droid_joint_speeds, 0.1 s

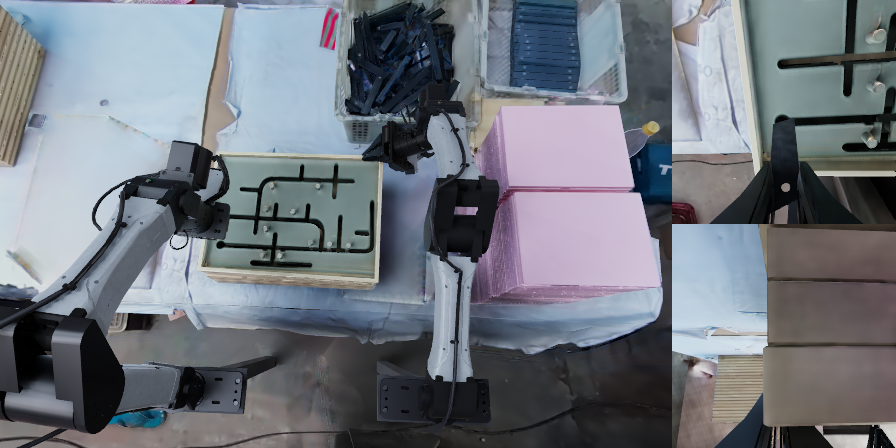R joints 0 164 138 -64 -50 89, 521 -102 162, 0 77 -64, -100 -1 -1, 6. L joints -5 94 61 -50 -5 -1, 308 216 262, 13 8 -99, -7 -99 -9, 17. Camera 103 -48 1006, 28 2 -96, 4 -100 -1

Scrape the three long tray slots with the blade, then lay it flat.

[0.00, 0.00, 0.00, 0.00, 0.00, 0.00, 1.00, 0.01, -0.01, -0.02, 0.02, 0.02, 0.06, 1.00]
